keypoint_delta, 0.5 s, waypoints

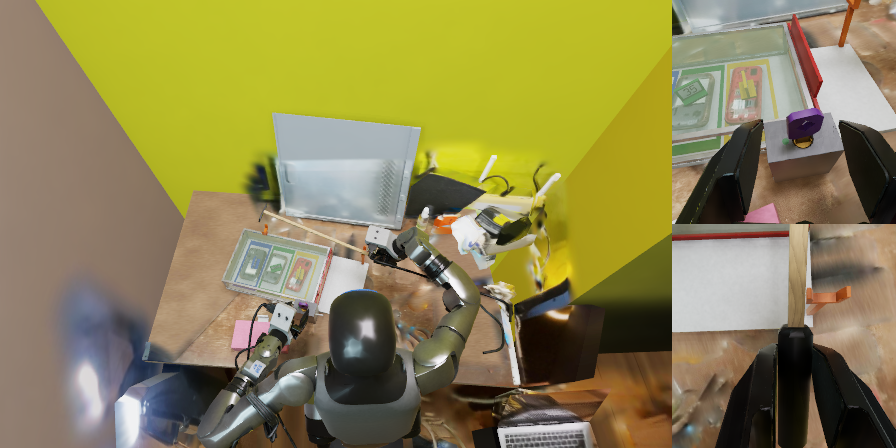R 91 1024 481, -51 85 12, 29 4 96, 18. L -125 1039 341, 38 44 82, 90 2 -43, 48. Camera 1156, -2 87 50, 100 2 0

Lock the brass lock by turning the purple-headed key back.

R468496523500497521489495487 L501499499498495504506497499
